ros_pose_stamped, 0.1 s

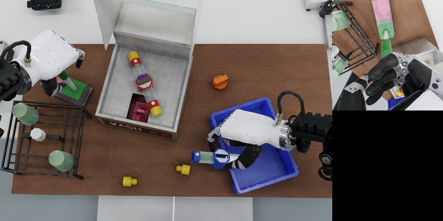R 279 -89 144, -59 58 -56, 71 70 -1, 36, tips -56 110 186, -63 170 204, -63 120 151, -83 124 141, -103 129 132. L 435 231 230, -9 -19 -98, 84 -54 3, 40, tips 35 109 188, 38 184 198, 43 127 147, 64 131 139, 85 135 132. Camera 159 4 976, 26 3 -96, 2 -100 -3
right_pose: {position: {x: 0.2793, y: -0.0886, z: 0.1442}, orientation: {x: -0.343, y: -0.814, z: -0.174, w: 0.435}}
right_gripper: {position: 0.0355}
right_thumb: {thumb_x: -0.0561, thumb_y: 0.1101, thumb_z: 0.1863}
right_index: {index_x: -0.0626, index_y: 0.1696, index_z: 0.2038}
right_middle: {middle_x: -0.0631, middle_y: 0.1197, middle_z: 0.1506}
right_ring: {ring_x: -0.0833, ring_y: 0.1244, ring_z: 0.1408}
right_little: {little_x: -0.1033, little_y: 0.1294, little_z: 0.1318}
left_pose: {position: {x: 0.4350, y: 0.2306, z: 0.2299}, orientation: {x: 0.872, y: 0.477, z: -0.088, w: 0.063}}
left_gripper: {position: 0.0404}
left_thumb: {thumb_x: 0.0355, thumb_y: 0.1085, thumb_z: 0.1881}
left_index: {index_x: 0.0381, index_y: 0.1842, index_z: 0.1983}
left_middle: {middle_x: 0.0430, middle_y: 0.1267, middle_z: 0.1466}
left_ring: {ring_x: 0.0644, ring_y: 0.1315, ring_z: 0.1395}
left_little: {little_x: 0.0854, little_y: 0.1351, little_z: 0.1323}

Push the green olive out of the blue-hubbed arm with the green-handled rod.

right_pose: {position: {x: 0.2793, y: -0.0887, z: 0.1440}, orientation: {x: -0.343, y: -0.814, z: -0.174, w: 0.435}}
right_gripper: {position: 0.0000}
right_thumb: {thumb_x: -0.0561, thumb_y: 0.1100, thumb_z: 0.1864}
left_pose: {position: {x: 0.4462, y: 0.2451, z: 0.2395}, orientation: {x: 0.876, y: 0.473, z: -0.073, w: 0.057}}
left_gripper: {position: 0.0464}
left_thumb: {thumb_x: 0.0355, thumb_y: 0.1089, thumb_z: 0.1881}
left_index: {index_x: 0.0382, index_y: 0.1833, index_z: 0.1984}
